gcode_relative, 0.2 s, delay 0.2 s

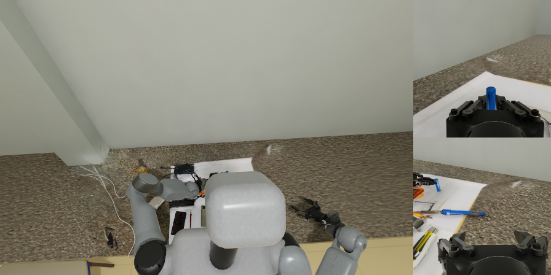R 300 -461 161, 77 28 -58, 36 -93 3, 89. L 570 -107 51, 53 -81 -26, -84 -54 -1, 17. Camera -130 33 1248, 65 -2 -76, -6 -100 -3

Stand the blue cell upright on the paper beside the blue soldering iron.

T2 G91 G1 X-0.2 Y0.2 Z-0.6 A0.0 B0.0 C0.0 S0.0
